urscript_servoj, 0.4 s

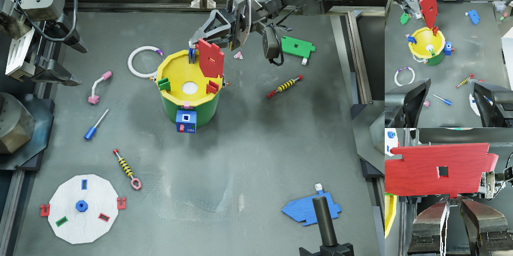R joints -37 13 20 -83 -74 -36, 94 15 263, -60 80 -5, -6 2 100, 10. L joints 1 -46 32 -1 63 0, 4 217 308, 0 -64 -77, -100 0 0, 62. Camera -374 3 836, 44 2 -90, 3 -100 -1
servoj([-0.6390, 0.2185, 0.3529, -1.4503, -1.2932, -0.6303]) # right
rq_move(216) # right
servoj([0.0167, -0.7972, 0.5592, -0.0126, 1.1067, 0.0047]) # left
rq_move(5) # left

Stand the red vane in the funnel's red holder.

servoj([-0.6443, 0.3206, 0.2547, -1.4698, -1.3831, -0.6170]) # right
rq_move(255) # right
rq_move(1) # left
